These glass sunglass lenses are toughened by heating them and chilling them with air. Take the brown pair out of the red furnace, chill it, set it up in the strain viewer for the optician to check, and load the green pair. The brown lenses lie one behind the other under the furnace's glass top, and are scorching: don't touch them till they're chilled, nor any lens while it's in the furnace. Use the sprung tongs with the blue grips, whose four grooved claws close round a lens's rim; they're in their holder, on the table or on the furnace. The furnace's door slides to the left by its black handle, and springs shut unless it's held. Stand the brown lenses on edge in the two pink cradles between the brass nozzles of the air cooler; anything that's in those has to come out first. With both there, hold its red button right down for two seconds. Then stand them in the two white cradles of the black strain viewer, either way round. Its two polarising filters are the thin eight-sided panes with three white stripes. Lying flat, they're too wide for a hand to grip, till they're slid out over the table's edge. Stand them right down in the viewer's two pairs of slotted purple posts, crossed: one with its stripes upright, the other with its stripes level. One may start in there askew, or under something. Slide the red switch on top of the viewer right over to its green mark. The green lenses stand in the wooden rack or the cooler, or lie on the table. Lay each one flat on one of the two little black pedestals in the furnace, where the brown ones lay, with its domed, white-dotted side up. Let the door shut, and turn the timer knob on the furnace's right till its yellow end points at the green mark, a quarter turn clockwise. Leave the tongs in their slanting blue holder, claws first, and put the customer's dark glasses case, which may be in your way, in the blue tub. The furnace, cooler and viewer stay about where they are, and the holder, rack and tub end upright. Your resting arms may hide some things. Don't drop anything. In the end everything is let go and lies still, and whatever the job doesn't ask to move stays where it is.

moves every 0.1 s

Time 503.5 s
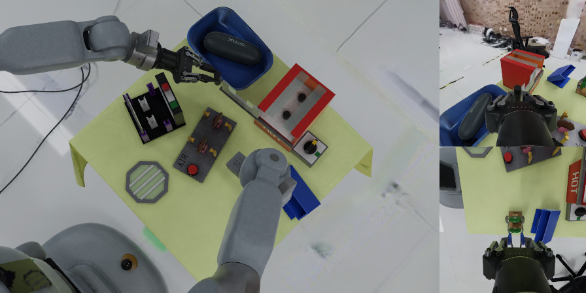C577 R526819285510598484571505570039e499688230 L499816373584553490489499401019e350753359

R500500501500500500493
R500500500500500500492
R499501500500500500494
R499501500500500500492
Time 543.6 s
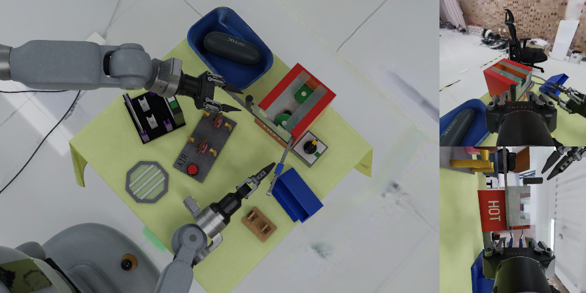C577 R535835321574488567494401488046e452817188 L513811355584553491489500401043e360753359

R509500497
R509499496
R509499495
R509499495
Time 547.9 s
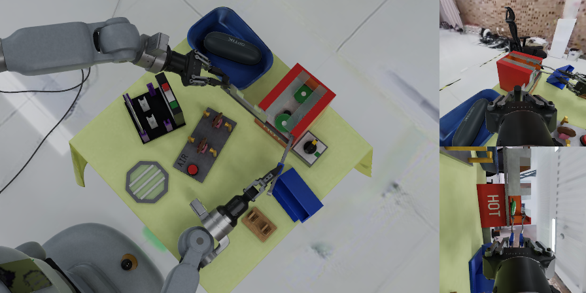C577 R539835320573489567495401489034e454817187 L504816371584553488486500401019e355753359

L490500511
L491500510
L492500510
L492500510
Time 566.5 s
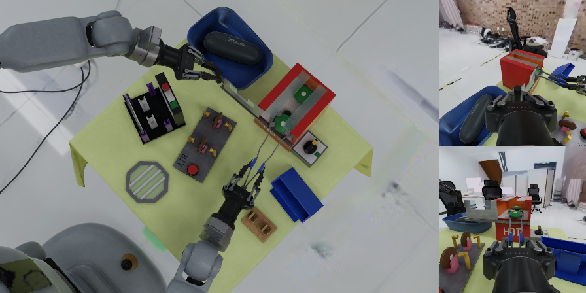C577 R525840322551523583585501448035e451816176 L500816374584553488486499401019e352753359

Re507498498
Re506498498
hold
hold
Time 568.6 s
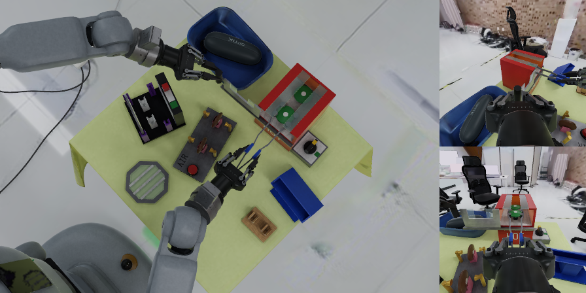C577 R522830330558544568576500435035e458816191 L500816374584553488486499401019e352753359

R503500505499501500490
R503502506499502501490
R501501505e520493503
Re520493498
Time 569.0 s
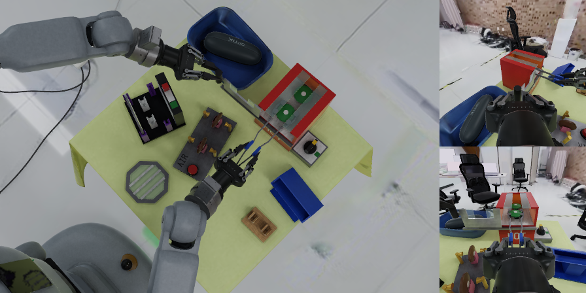C577 R522831332559546567575501434035e461815193 L500816374584553488486499401019e352753359

R504497499
R501498500
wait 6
R501501499
R501503499
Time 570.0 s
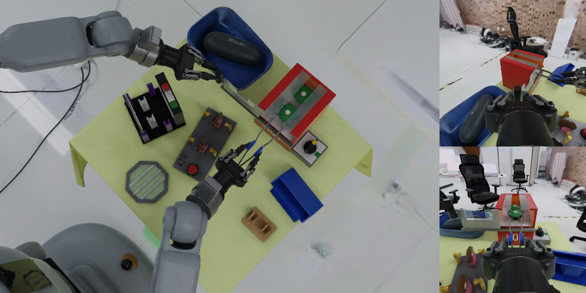C577 R523830331559545567575500433035e464814192 L500816374584553488486499401019e352753359

R500504499e511496496
R499504499e510496497
hold
hold
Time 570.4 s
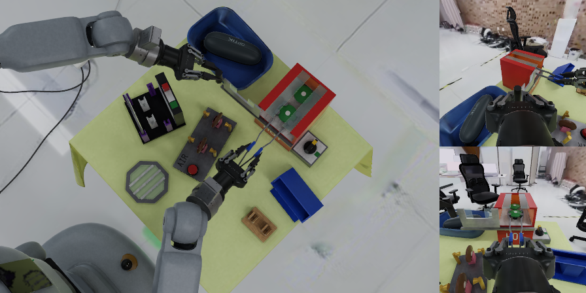C577 R523831331559545567575500433035e466813191 L500816374584553488486499401019e352753359

hold
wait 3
R500500500500500500514
R500500500500500500507
hold
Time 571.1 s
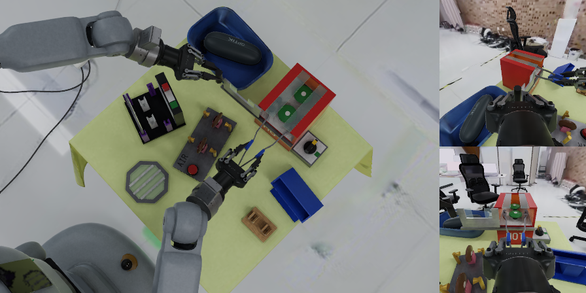C577 R523831331559545567575500433045e466813191 L500816374584553488486499401019e352753359

hold
hold
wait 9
R490500489
R480500478
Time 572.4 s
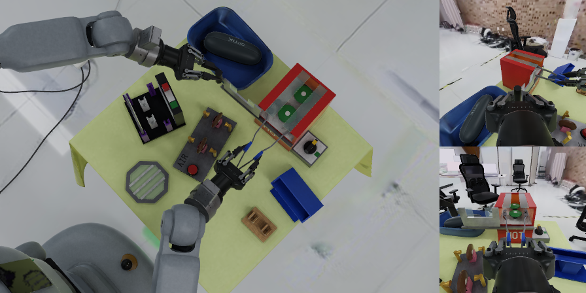C577 R520831328559545566575500433045e465813189 L500816374584553488486499401019e352753359

R484501483
R483499483e508494480
R480498477e509492474
R484499484
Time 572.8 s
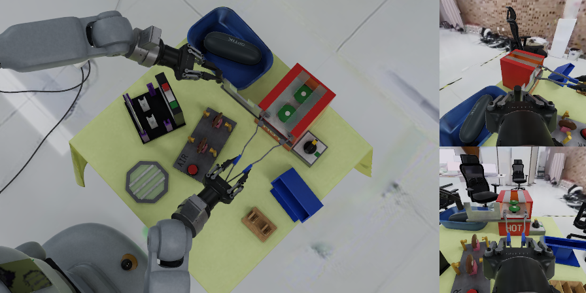C577 R514831321560545566574500433045e466812180 L500816374584553488486499401019e352753359

R482500484
R479499477
R483501483e506493481
R498493485495501506500e517492496 L511500492
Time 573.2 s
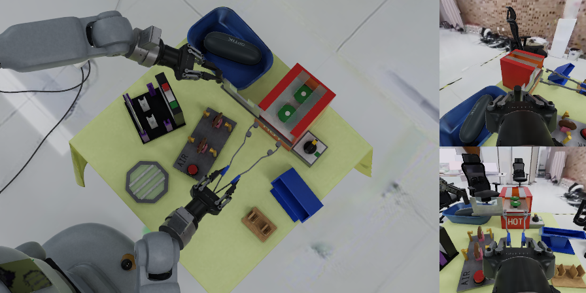C577 R507832313558548565574501433045e466810174 L501816374584553488486499401019e353753359

R512482481490503510500 L522500481
R513477487494502507500 L522500479
R512478488494502507500e536483508 L522500476
R512482481490503510500e561466508 L525500473
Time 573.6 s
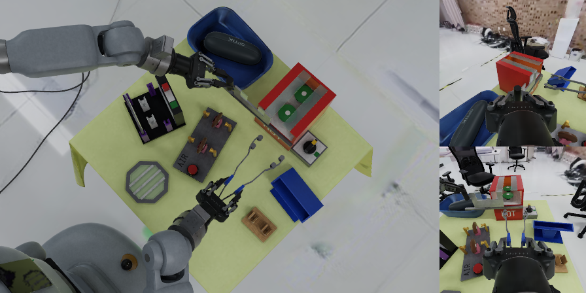C577 R510828306551565556571504430045e475806177 L509816368584553489487500401019e358754359

R517475486492502504500 L522500475
R515477486492502506500 L522500476
R512481480489503512500e545463510 L525500472
R519478486493503505500e538465506 L520500477e516509496
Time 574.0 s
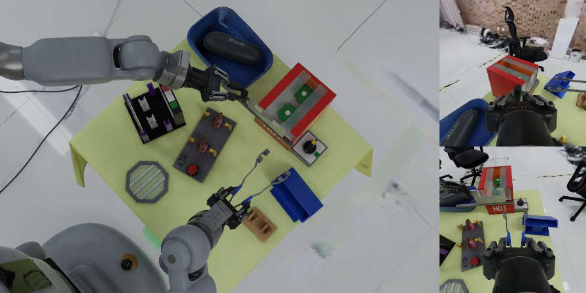C577 R515820299544578545568503427045e494792180 L517816360584553489487500401019e365756358

R518479486493503505500 L514500483e511508496
R512483478488503511500 L513500484
R521478486493503504500e543431497 L510500486
R524480485493503503500 L505500492500501500525
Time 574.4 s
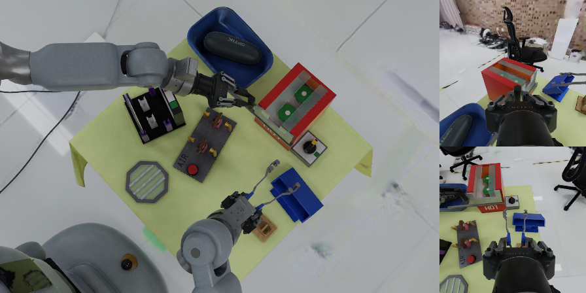C577 R519814293535588534566503425045e510768180 L521816357584553489487500401021e368758357

R510488481490502510500 L502500494499501500525
R519482485492503506500e517449499 L502500493499501500519
R516489488494502503500e511463500 L496495491499502500506
R510497490495502503500 L491492491
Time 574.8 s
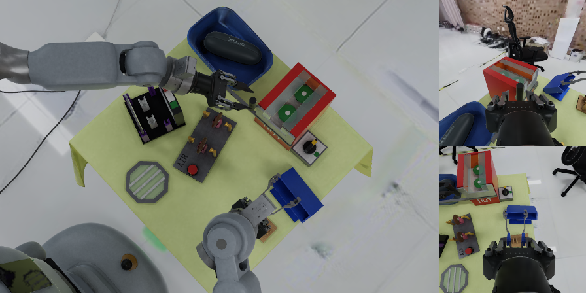C577 R523810287526594523563502422045e516752180 L519816358584554490488500401043e367758357

R507499491496501504500 L490490492
R506499493496501503500e504480500 L493490490
R506499494497501502500e504477500 L495492489
R505498495497501502500 L496493490
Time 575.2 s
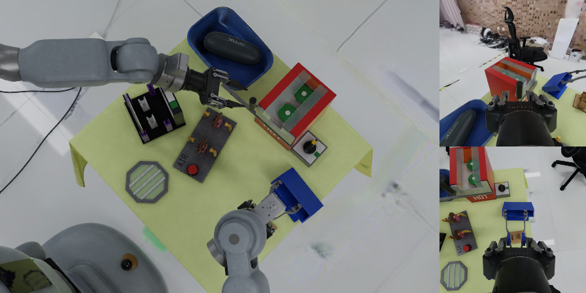C577 R524810284522596518562501421044e517746180 L515813358584554490488500401043e363756358

R505499495497501502500 L496493491e496491503
R504499496 L496494491e496491503
R502499497498500502500e502479500 L496495491
R501500497e503475500 L497497489
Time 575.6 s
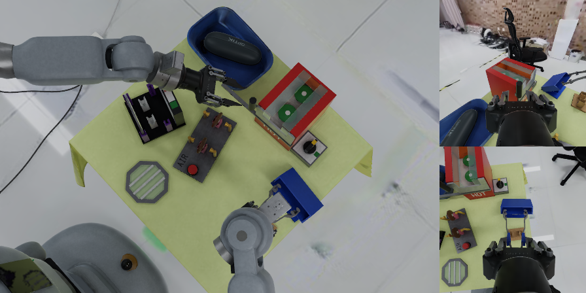C577 R525810283519597516561501421044e518742180 L513811358584553490488500401043e361754359

R506498497 L500498490
R502500498 L501499491
L502500491
L502500491
L502500490
L502499490
L502499490
L502500490
L502500490
L502500490
L502500490
L502500490
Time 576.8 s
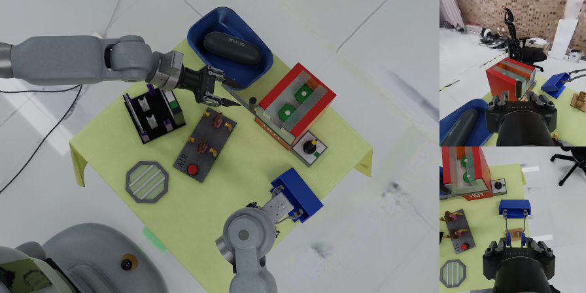C577 R526809283519597515561500421044e518739180 L513811358584553489487500401043e360753359

L502499491
L501499494
L500499497
L500500498
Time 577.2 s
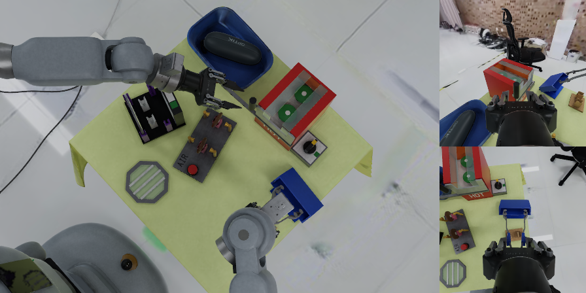C577 R526809283519597515561500421044e518739180 L513811357584553488486499401043e361753359

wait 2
R500505500
R499511501
R500514500
R500514501e501487502
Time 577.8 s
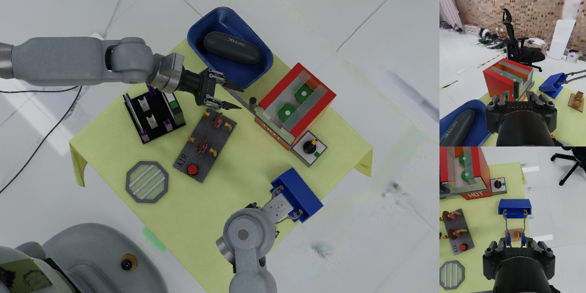C577 R526813283519597515561501421044e518739180 L513811356584553488486499401043e361753359

R501513502e502482503
R504510500
R506511503
R506511506
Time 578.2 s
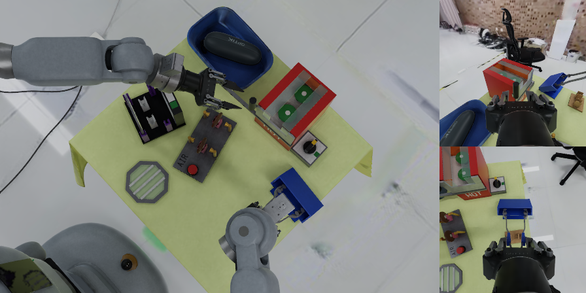C577 R528817284519597515560500420044e518736181 L513811356584553488486499401043e361753359

R506511506e502492509
R503506504e501488507
R504504503
R504504504
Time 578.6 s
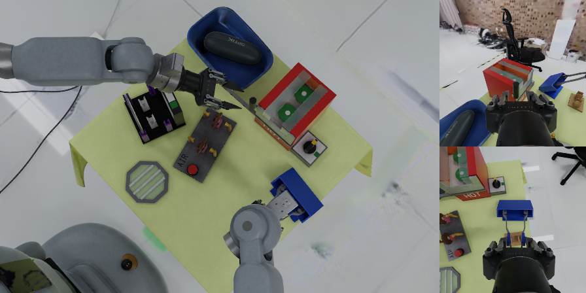C577 R529820285519597515561500420044e519733183 L513811356584553488486499401043e361753359

R504506504
R503506504e501494506
R503506504e501492507
R504504503
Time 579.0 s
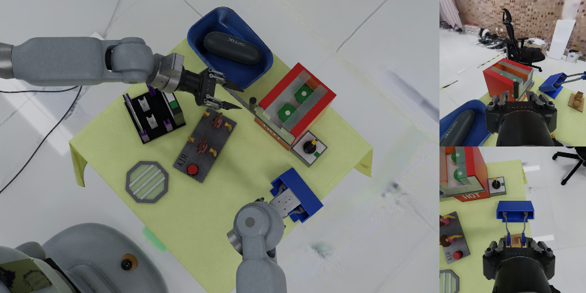C577 R531822287519597515561500420044e519732185 L513811356584553488486499401043e361753359

R502502502
hold
hold
hold
hold
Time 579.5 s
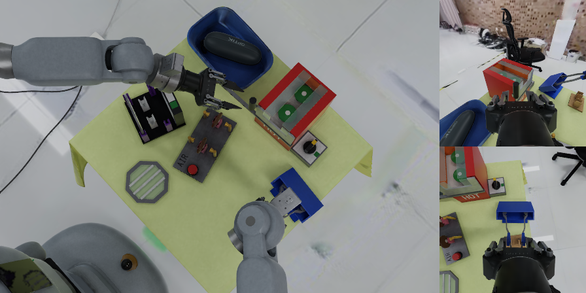C577 R531823287519597515561500421044e519732186 L513811356584553488486499401043e361753359

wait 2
R501503501501500499500 L491508490502502504491
R503507502501500498500 L483517481503504509491
R502509502501500498500 L478521478503505511494
R501506501 L486512487502504506500
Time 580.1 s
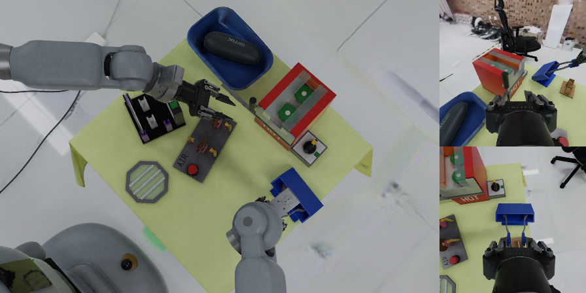C577 R533825288522596516561500420044e519733186 L507817349577562485481501402036e360751359

R500505501501500499500 L485513487502504506491
R502506502502500498500 L480518484503504509491
R502509502 L477520478504505511493e504483503
R502506500e500497500 L486512486503503507500e505482503
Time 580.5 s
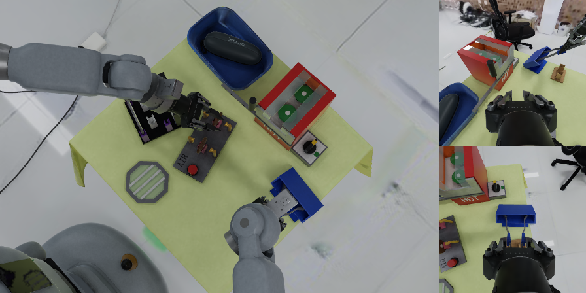C577 R533827289524595518561500421044e519734186 L500823342568571484475502403027e361748360

R503506500501500499500e500496501 L486513487503504507490
R503506502502500498500 L481519482503505509491
R502508501501500498500 L478521476503505510494
R501505500 L486513484502504507500e510483501
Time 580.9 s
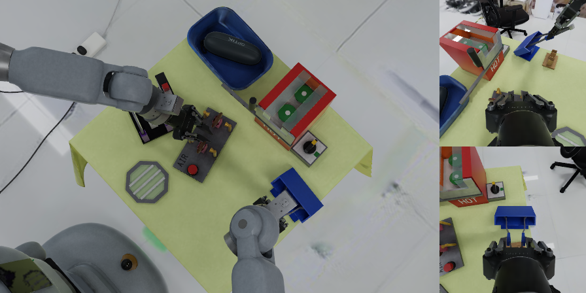C577 R535830289526595520561500420044e519734186 L493830335558580482469502405018e363745360

R500502500500500500523 L487512485502504507491e513479501
R500500501501500500524 L482516485504504509491
R500500501501500500516 L478521478504505511494
R500500500500500500505e500494501 L486514484502504507500
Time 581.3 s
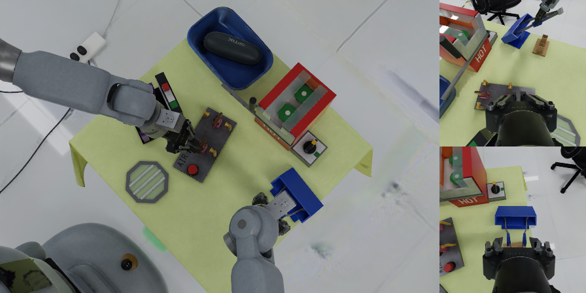C577 R534830290526594520561500421067e519734186 L486837328546587482463501407009e369739360

R506488504501500500496e500490500 L487512486502504506490e515483499
R511476510503499499500 L481518484503504509490e522473497
R515470514504499499500 L478520478504506510500
R510480509503499499500 L485513487503504507500
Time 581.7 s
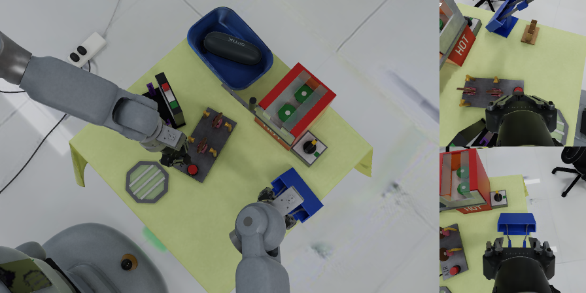C577 R538822294527593524561502421063e519731186 L479843320535592483457500410000e376731359

R513498514508498498486 L494505497501501503500e513482496
R517512521514496497486 L500500503e511480496
R515515513511498499490 L500500505
R515515513509498499483 L500501503
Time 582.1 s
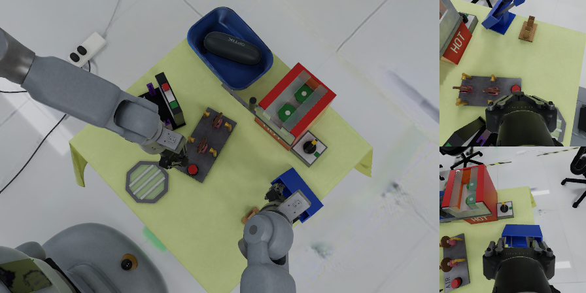C577 R544825302528587540566513426048e519735183 L478844320533593483456499410000e380726358

R519514522512498498486e500509501 Le509485496
R519518519511498498490 Le512480494
R519519519508498498488 L500500504
R519520522507499499490 L500501503
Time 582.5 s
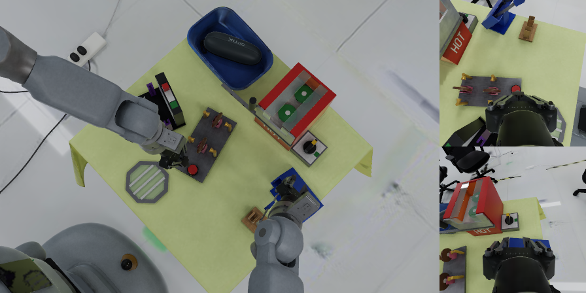C577 R551831311529579554569522431031e519739185 L478844320533593483456499410000e383720356

R520519523507499499493 Le510484494
R515515515505499499500 Le513479492
R514512511503500499495 L500500504
R512510512502500500495 L499501504
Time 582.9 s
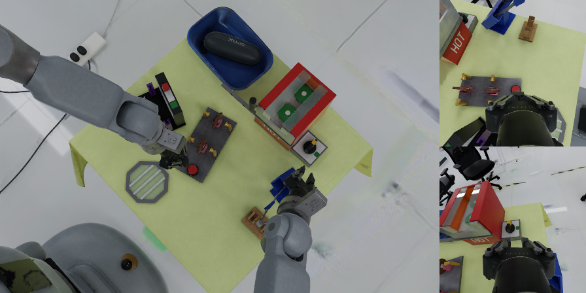C577 R557836318529575560570526434024e519743191 L478844320533593483457499410000e387716354

R511510512 Le509487494
R510508509501500499500e499511509 Le511484492
R507506508e498511506 L500500502
R504506505501500501500 L499501502
